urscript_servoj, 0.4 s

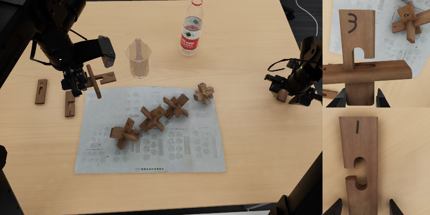R joints -17 115 84 -49 2 12, 381 -434 13, 10 -7 -99, -51 -86 1, 45. L joints -19 110 117 -92 5 53, 343 164 193, 2 -12 -99, -96 -28 2, 28. Camera -1 4 704, 46 -5 -88, -5 -100 3
servoj([-0.3000, 2.0055, 1.4627, -0.8478, 0.0336, 0.2075]) # right
rq_move(124) # right
servoj([-0.3379, 1.9207, 2.0501, -1.5976, 0.0954, 0.9327]) # left
rq_move(174) # left

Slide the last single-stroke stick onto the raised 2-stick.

servoj([-0.3001, 2.0079, 1.4614, -0.8369, 0.0294, 0.1998]) # right
rq_move(122) # right
rq_move(255) # left
